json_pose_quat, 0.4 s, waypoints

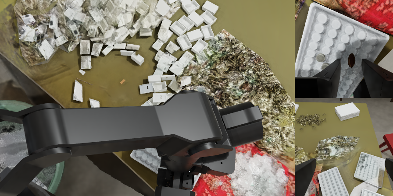R 350 -236 285, 77 -2 -63, -1 -100 3, 86. L 276 65 40, -2 2 -100, -82 -57 1, 27. Camera 139 2 731, 27 25 -93, 68 -74 0
{"right": {"position": [0.350, -0.236, 0.285], "rotation": [0.013, 0.904, 0.003, 0.428], "gripper": 0.086}, "left": {"position": [0.276, 0.065, 0.040], "rotation": [0.004, -0.885, 0.465, 0.016], "gripper": 0.027}}

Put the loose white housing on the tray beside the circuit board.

{"left": {"position": [0.297, 0.096, 0.070], "rotation": [0.004, -0.868, 0.497, 0.014], "gripper": 0.026}}
